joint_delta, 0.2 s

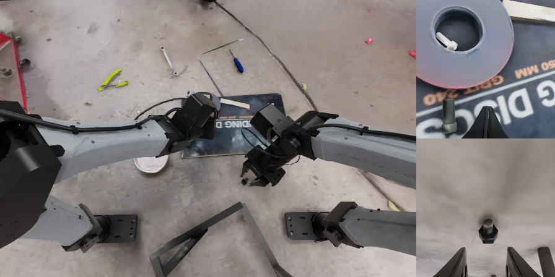R joints 37 88 43 -46 -29 87, 130 -109 38, -30 38 -87, -77 -64 -2, 32. L joints -47 106 53 1 -8 -34, 315 8 26, 52 -35 -78, -25 -93 26, 0. Camera 55 13 567, 35 -1 -94, -1 -100 1

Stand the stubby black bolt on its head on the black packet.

R500518486526501500499
